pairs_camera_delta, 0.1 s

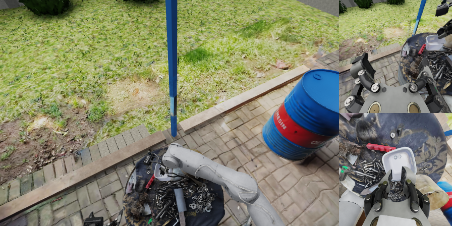R -38 329 1015, -25 53 81, 36 -72 59, 24. L -286 454 813, -10 -59 80, 99 -8 6, 121. Camera 1115, 0 -61 -79

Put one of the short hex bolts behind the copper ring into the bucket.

R: position x=+56 y=+3 z=-20 rotation rx=-1.1 ry=+1.1 rz=+4.3 grip=+1
